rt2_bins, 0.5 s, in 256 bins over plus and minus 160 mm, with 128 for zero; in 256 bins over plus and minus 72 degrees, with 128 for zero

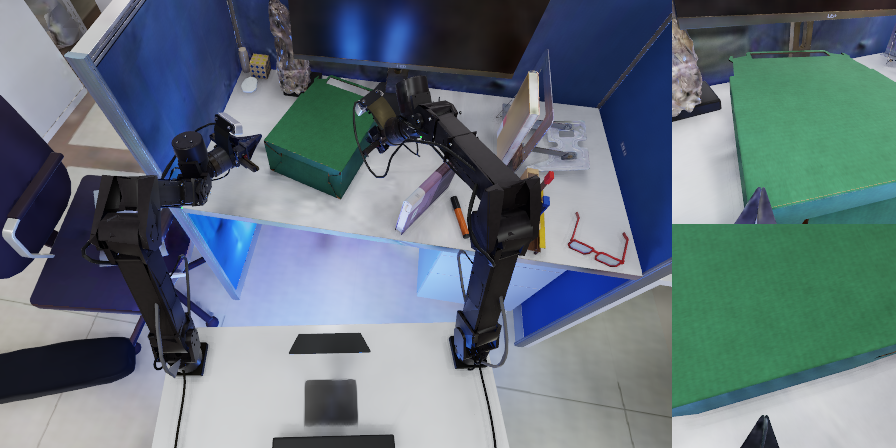R 474 -107 167, 47 48 -74, 71 -70 -1, 0. L 499 170 150, 71 -69 -11, -69 -72 5, 0. Camera -164 0 858, 50 -2 -86, -3 -100 1

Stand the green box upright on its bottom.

0 158 106 58 131 124 136 255 188 121 107 123 121 102 255
